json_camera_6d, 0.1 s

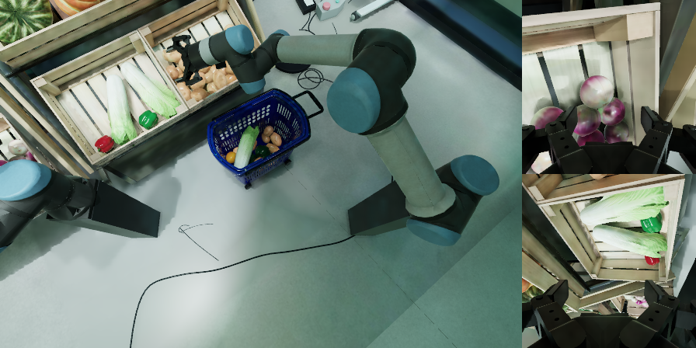R -293 -362 879, -85 4 53, 22 93 29, 85. L -951 -98 920, 18 -14 98, 92 -34 -21, 72. Camera 1475, 0 -33 -94
{"right": {"position": [-0.293, -0.362, 0.879], "rotation": [0.484, -0.364, 0.796, 0.225, 0.931, 0.289], "gripper": 0.085}, "left": {"position": [-0.951, -0.098, 0.920], "rotation": [-0.360, -0.931, -0.065, 0.916, -0.340, -0.212], "gripper": 0.072}}

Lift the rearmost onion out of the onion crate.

{"right": {"position": [-0.293, -0.362, 0.879], "rotation": [0.484, -0.364, 0.796, 0.225, 0.930, 0.289], "gripper": 0.085}, "left": {"position": [-0.970, -0.089, 0.924], "rotation": [-0.401, -0.911, -0.092, 0.908, -0.382, -0.174], "gripper": 0.072}}
